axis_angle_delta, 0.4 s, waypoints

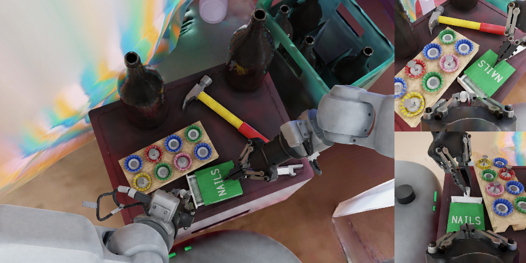R 286 -146 372, -1 72 -70, 100 3 2, 0. L 292 -53 372, 36 -36 -86, -71 -70 0, 14. Camera 136 -25 1389, 25 -10 -96, -36 -93 0

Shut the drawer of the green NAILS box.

right position: 0.0 -0.4 -0.5; rotation: -0.79 0.45 -0.42 1.0
left position: -0.1 -1.7 0.0; rotation: -0.80 0.30 -0.52 0.2; gripper: 0.0
